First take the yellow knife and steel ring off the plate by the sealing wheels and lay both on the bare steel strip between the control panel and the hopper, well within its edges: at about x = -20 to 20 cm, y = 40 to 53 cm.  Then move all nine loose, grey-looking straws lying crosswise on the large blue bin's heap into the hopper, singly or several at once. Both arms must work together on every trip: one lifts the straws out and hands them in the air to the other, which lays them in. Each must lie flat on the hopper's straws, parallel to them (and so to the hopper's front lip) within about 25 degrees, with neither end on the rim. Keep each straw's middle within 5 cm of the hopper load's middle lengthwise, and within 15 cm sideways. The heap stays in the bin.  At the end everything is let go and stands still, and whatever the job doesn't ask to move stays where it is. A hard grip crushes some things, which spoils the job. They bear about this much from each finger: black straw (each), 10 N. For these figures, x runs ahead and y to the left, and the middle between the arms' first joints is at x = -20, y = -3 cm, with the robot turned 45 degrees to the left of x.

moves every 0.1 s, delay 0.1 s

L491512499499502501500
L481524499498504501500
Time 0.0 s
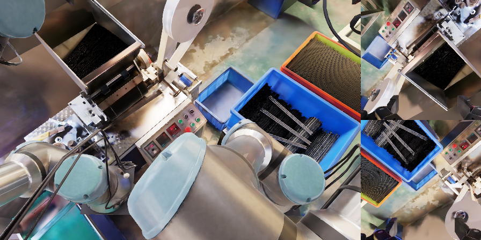C565 R589588367501588547400500501088 L424588370502588548400500503087

L466543498497508502500
L454559498496510503500
L444572497495513503500
L437581496494514504500
L433586495494515504500
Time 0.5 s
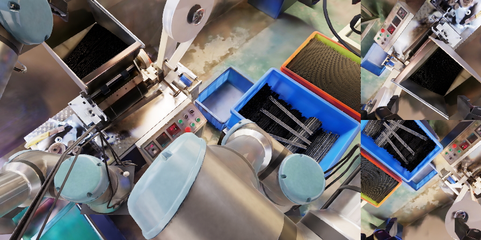C565 R589588367501588547400500501088 L414601370503589545401498511087

L430589495493515504500
L429591494493516504500
L429591494493516504500
L429592493493516504463
L429592493494516504463
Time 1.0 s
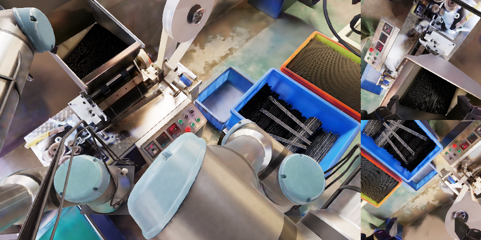C565 R589588367501588547400500501088 L393627368506593537404495527087

L429592493494516504463
L429592493494516504490
L429592493493516504478
L429592494493516504493
L429592494493516504500
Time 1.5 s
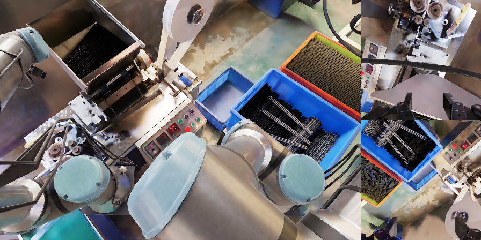C565 R589588367501588547400500501088 L372655367507595530410494543050

L428591495493516504500
L428591494493516504500
L428592494493515504500
L428592494494515504500
L428592494494515504500
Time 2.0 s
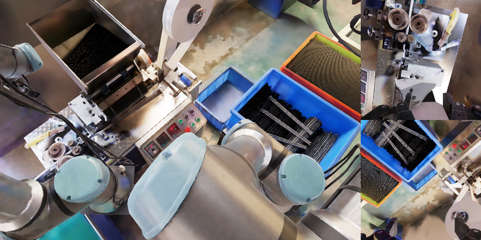C565 R589588367501588547400500501088 L351682365508597521419494558050

L428592494494516504500
L428592494493516504500
L428592494493516505500
L428593494493516505500
L429593494493516505500
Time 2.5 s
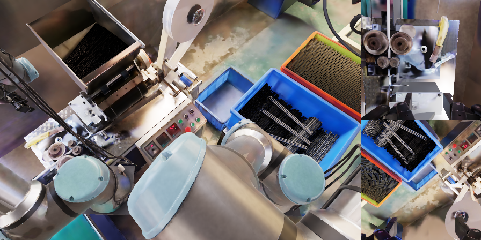C565 R589588367501588547400500501088 L329709363506599513429495571050

L429593494493516504500
L431594494493515504500
L433596495494515504500
L439599495494513504500
L444602495495512503500
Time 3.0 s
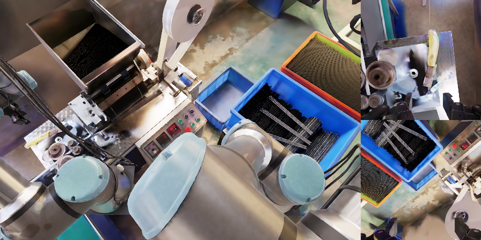C565 R589588367501588547400500501088 L308737362503600505442498581050

L453606495496511503500
L460609496496509502500
L470606496497507502500
L478603497498505501500
L487588497499503501500
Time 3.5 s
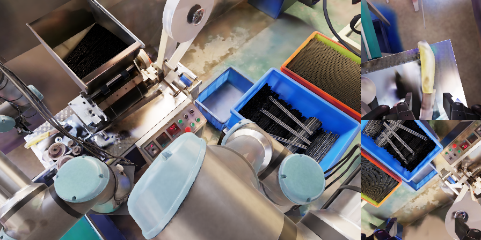C565 R589588367501588547400500501088 L294768361501600501451500587050

L492575497
L496552498
L498533498
L499518499
L500509499
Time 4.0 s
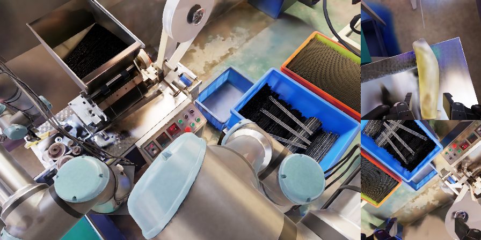C565 R589588367501588547400500501088 L292788360500600500453500588050

L500505499
L500503499
L500502499
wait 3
L499504501
L499508502
L499511503
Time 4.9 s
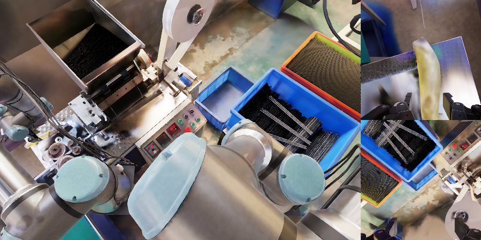C565 R589588367501588547400500501088 L292790360500600500453500588050

L499513504
L499514504
L500515503
L501515502
L501512502
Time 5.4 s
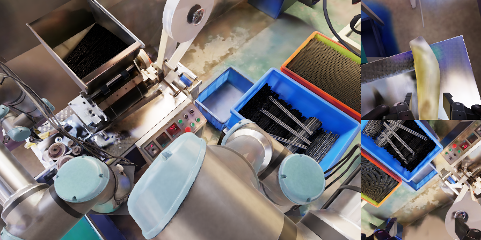C565 R589588367501588547400500501088 L291794361500600500453500588050

L501508501
L500504502
L501502501
hold
hold
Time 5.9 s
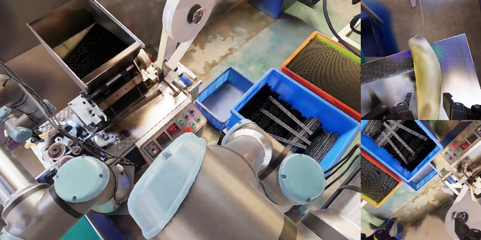C565 R589588367501588547400500501088 L291797361500600500453500588050

hold
L501500501500500500472
L501499501500500500472
L501499501500500500472
L500498501
L500488500500500500485
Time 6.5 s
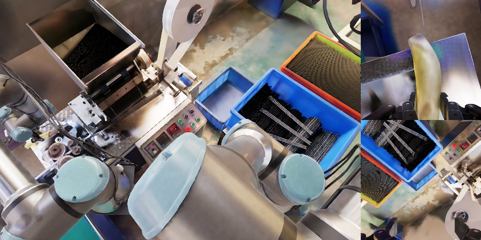C565 R589588367501588547400500501088 L292797361500600500453500588038

L500478500500500500485
L499457501500500500485
L498438502
L503420500
L508406497
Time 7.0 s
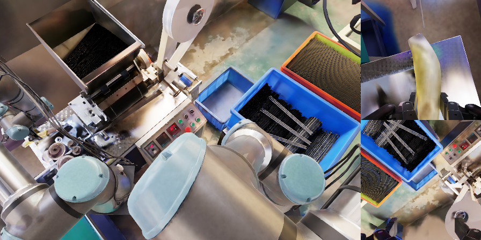C565 R589588367501588547400500501088 L292789361500600500453500588038

L531413488500498500490
L552424479500496500490
L574447470500495500490
L588466465500494500490
L597480461500493500490
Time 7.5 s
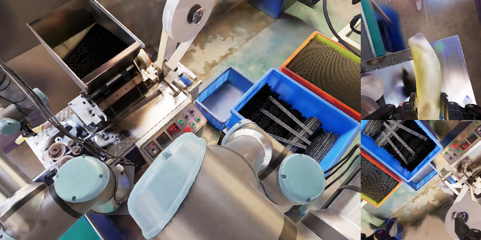C565 R589588367501588547400500501088 L303766357500600500451501587038

L601489459500493500490
L603493458500493500490
L604495457500493500490
L604495457500492501490
L605496457500492501490
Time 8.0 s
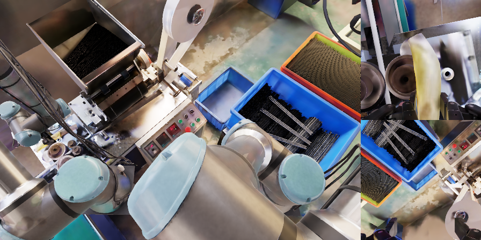C565 R589588367501588547400500501088 L334763345501600499445501583038

L605496460501492501490
L606497461501493500490
L608500470500493500490
L610502480500494500490
L609506498500495500490
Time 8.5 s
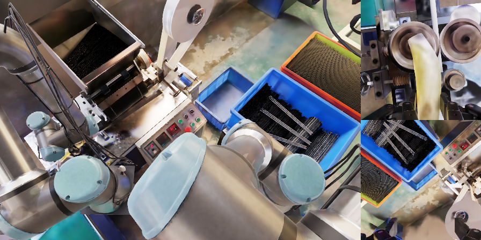C565 R589588367501588547400500501088 L366763334500600500438500579038

L607509513500495500490
L601512532500497500490
L596515546
L591518558
L588520566
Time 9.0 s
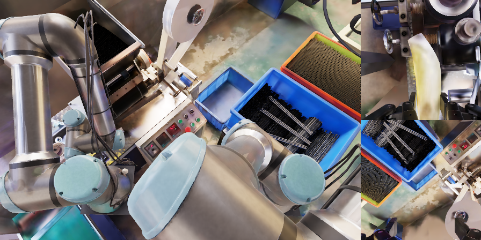C565 R589588367501588547400500501088 L397766340500600500435500576038

L586521571
L585521574
L585521576
L585520578
L585521578
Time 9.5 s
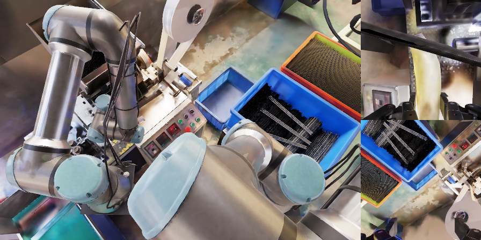C565 R589588367501588547400500501088 L422772362500600499435500576038

L584522578
L576527572
L568532566
L553539554
L540544544
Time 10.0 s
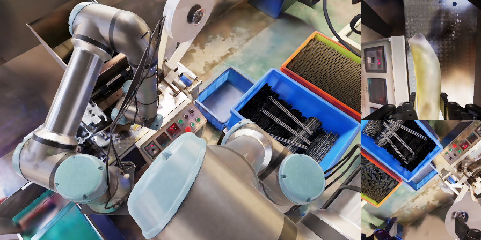C565 R589588367501588547400500501088 L445780384500600500435500576038

L528549534
L519552528
L512547520
L507542515
L504529509
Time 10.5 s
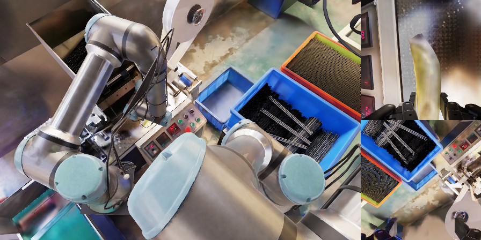C565 R589588367501588547400500501088 L454794395500600500435500576038

L502518505
L501510503
L500505501
L500502501
hold
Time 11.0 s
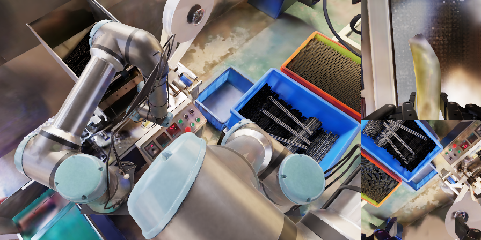C565 R589588367501588547400500501088 L454800396500600500435500576038

hold
hold
R503514501498497499500 L500500500500499500514
R505528503496494499500 L500501500500499500511
R510552505493489497500 L500501500500499500511
R513571507490484497500 L500500500500500500511
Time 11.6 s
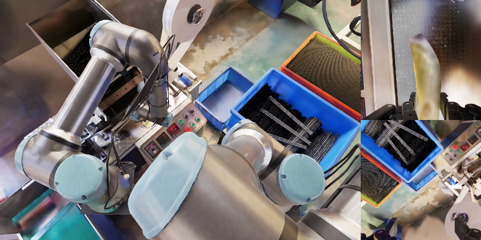C565 R590590367500589546400501499088 L454800396500600500434500576041

R516588508488481496460 L499486497
R518599509487478495460 L499472494
R519606509486477495460 L492450484
R520610509486476494490 L487433476
R520612509485475494474 L471431461
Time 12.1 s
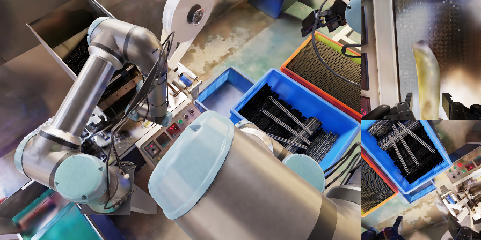C565 R595616370497594535402504479064 L453795394500600499434500575049

R520612509485475494490 L456433448
R520613508485475494500 L441446438500499499500
R520613508485475495500 L431457431
R520613508485475495500 L424466427
R520613508485475495500 L421471424
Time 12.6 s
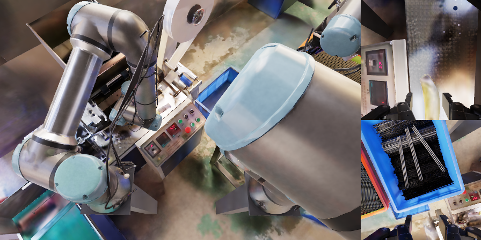C565 R601649373496598519411505454046 L440778378500600499434501575049

R518606508486477495500 L419474423501499500500
R517599507487478495500 L419476423
R514583506489482496500 L418477421
R512568504491485496500 L418478421500498500500
R508547503493490497500 L415479425500497500500
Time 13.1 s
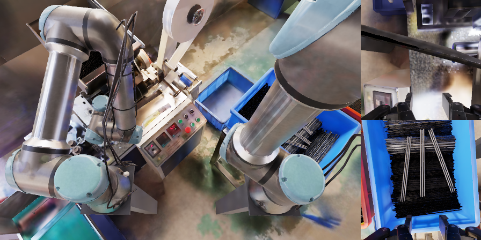C565 R607680376498600505424502435046 L416770355500600500434500575049

R504529501496494498500 L412479429500496500500
R502516500497496499500 L405481442500493500500
R501508500 L399483455500491500500
R500504500 L394486477500486500500
R500502501 L390489494500483500500
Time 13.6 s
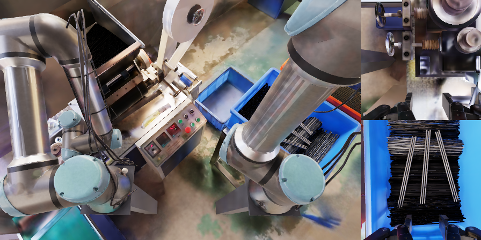C565 R609689376500600500429500429046 L389764336500600499429501571049

L390492514500480501500
L390494528500478501500
L391495538500477501500
L391495545500476500500
L392497548501475500500
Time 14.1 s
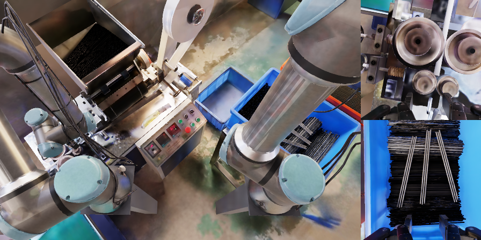C565 R608689376500600500430500429046 L357763340500600499417501555049

L393498550501475500500
L403518546501477500500
L412537541500479500500
L437559529500485500500
L458575518500490500500
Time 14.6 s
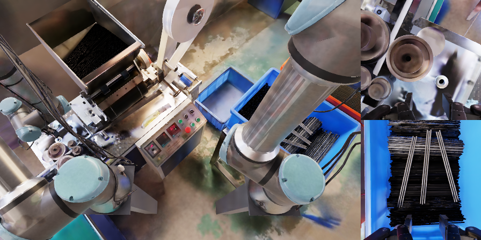C565 R609689376500600500430500429046 L326767354500600500406500533049

L476573510500494500500
L488567504500497500500
L494548502
L497531500
L499517500
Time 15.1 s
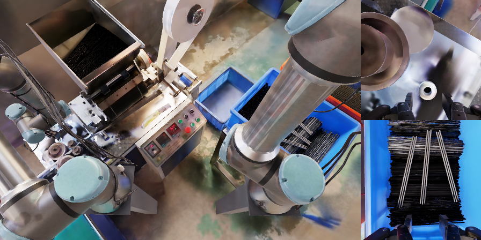C565 R609689376500600500430500429046 L318786357501600500404501527049

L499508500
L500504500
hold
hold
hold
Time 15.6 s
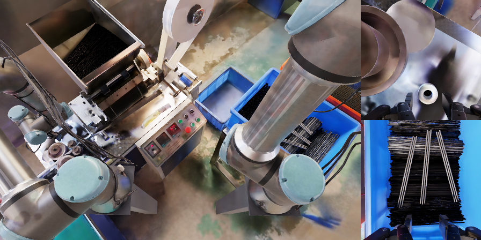C565 R609689376500600500430500429046 L318790357500600500404501527049

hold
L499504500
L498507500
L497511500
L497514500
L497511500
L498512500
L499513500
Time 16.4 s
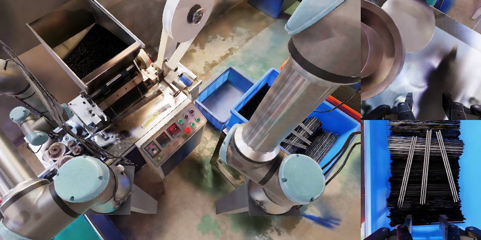C565 R609689376500600500430500429046 L318793357500600500404500526049

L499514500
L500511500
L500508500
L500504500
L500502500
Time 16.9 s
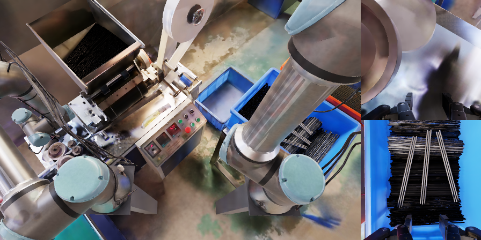C565 R609689376500600500430500429046 L317796357500600500404500526049

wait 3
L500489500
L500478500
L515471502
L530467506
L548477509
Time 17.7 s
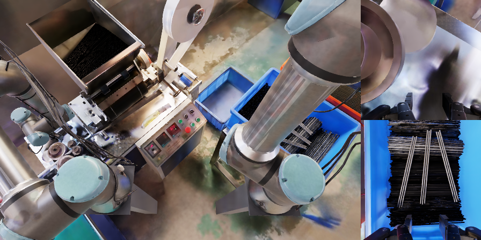C565 R609689376500600500430500429046 L319793357501600500404501527049

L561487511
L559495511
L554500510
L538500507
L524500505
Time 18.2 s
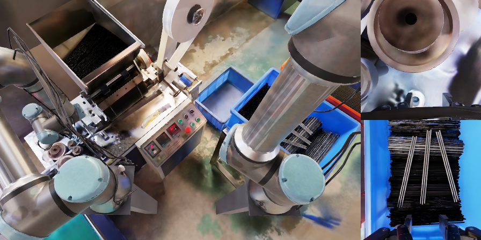C565 R609689376500600500430500429046 L334790360500600500404501527049

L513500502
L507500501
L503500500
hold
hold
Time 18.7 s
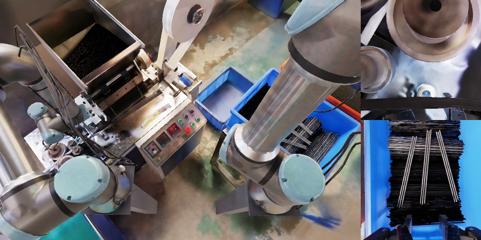C565 R609689376500600500430500429046 L339790361500600500404500527049

hold
L501504500
L501508500
L501512500
L501514501
L501511501
L500512501
L500513501
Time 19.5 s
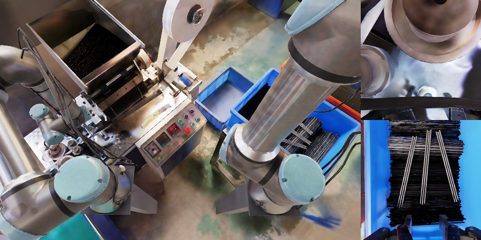C565 R609689376500600500430500429046 L339793360500600500404500527049

L500514501
L500511501
L500507501
L500504501
L500502501
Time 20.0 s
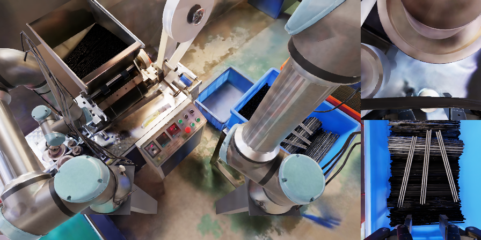C565 R609689376500600500430500429046 L339796361500600500404500527049

hold
hold
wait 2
L500499500500500501472
L500499500500500501472
L500499499500500501472
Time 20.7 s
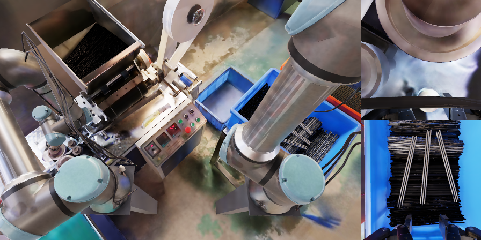C565 R609689376500600500430500429046 L339796361500600500404500527049

L500498499
L500487499500500500486
L500475499500500500486
L499453500500500500486
L499436500
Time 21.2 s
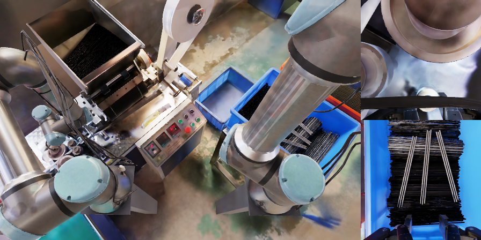C565 R609689376500600500430500429046 L339794361500600500404500527035

L504418496500501500490
L509405492500503500490
L529414476500509500490
L548427462500516500490
L566451447500522500490
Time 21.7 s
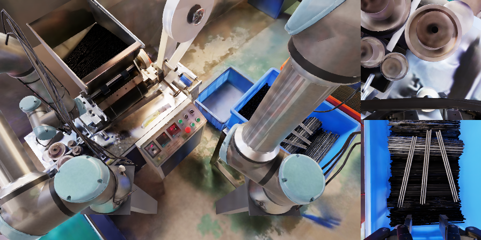C565 R609689376500600500430500429046 L342771359500600500404500529035

L577470438500526500490
L586484435500528500490
L591493436500529500490
L598501449500527500490
L603507461500526500490
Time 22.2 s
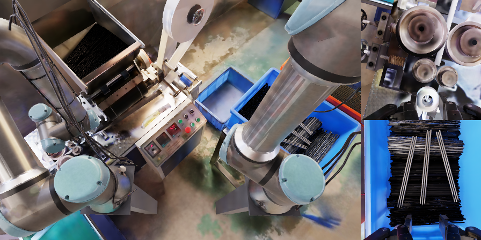C565 R609689376500600500430500429046 L366763342500600500415500553035

R507505491502501501500 L604514487500521500490
R514511482503502503500 L603519508500517500490
R525520468505503505500 L597524532500511500490
R534527457507504506500 L592528548500507500490
R542535446509505508492 L588532559500504500490
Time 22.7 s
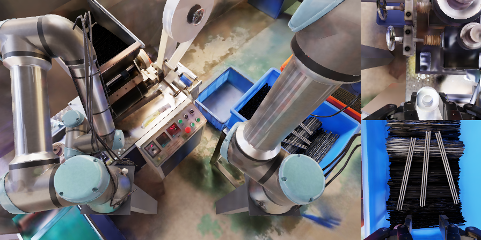C565 R612692373498600502429500430046 L396767340500600500428500569035

R547541438510505508492 L585535567
R547552438510505509492 L576540564
R545561440510505508490 L567544560
R536574452508504507500 L552548550
R528583462506503505500 L540550542
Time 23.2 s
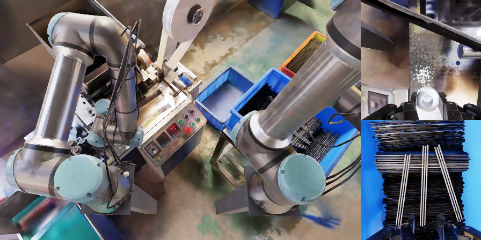C565 R626705356490599511425500434038 L420778359500600500430500571035

R518584476504502503492 L528552533
R510583485502501502494 L519554526
R504571492501501501494 L512549519
R501560496501500501494 L507543514
R500541499 L503530509
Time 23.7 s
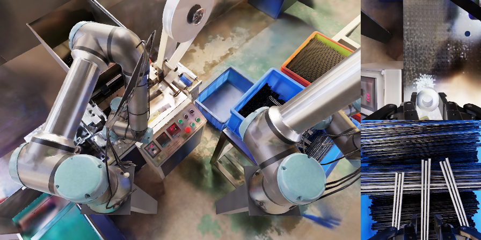C565 R632729348487598516424500435030 L428794369500600500430500571035

R500526500 L501519505
R500514500 L500510502
R500507500 L500505500
R500503500 L500502500
hold
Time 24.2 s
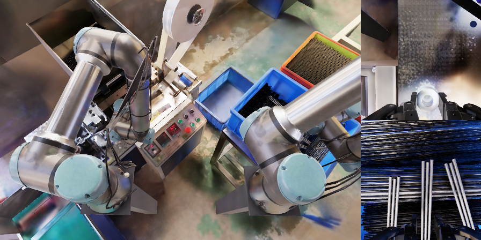C565 R632737348486598516424500435030 L429800371500600500430500571035

hold
hold
R499509501 L500500499499500500514
R497517501 L500501499499500500509
R496522502 L500500500500500500509
